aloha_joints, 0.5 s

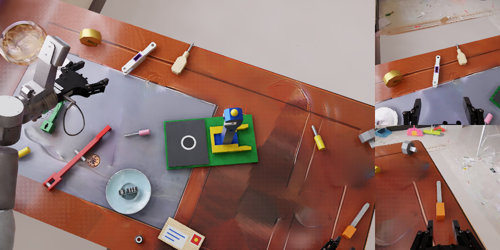R joints -45 12 9 -115 20 10 -18, 311 -383 43, 81 -30 -51, -35 -94 0, 32. L joints 7 19 -20 -117 2 55 -42, 467 328 180, 78 -25 -58, -28 -96 3, 70. Camera 149 -37 1093, 29 11 -95, 35 -94 0
[0.131, 0.332, -0.341, -2.040, 0.042, 0.960, -0.741, 1.00, -0.792, 0.211, 0.149, -2.015, 0.356, 0.166, -0.313, 0.45]

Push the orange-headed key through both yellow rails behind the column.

[0.131, 0.332, -0.341, -2.040, 0.042, 0.960, -0.741, 1.00, -0.718, 0.230, 0.147, -1.948, 0.358, 0.170, -0.297, 0.45]
